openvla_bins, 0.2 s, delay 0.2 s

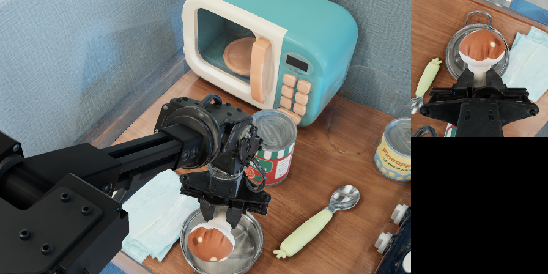R 20 89 618, -1 62 78, -96 -22 17, 18. Camera 608, 0 -61 -79

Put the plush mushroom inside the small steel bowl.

128 128 128 128 128 128 0
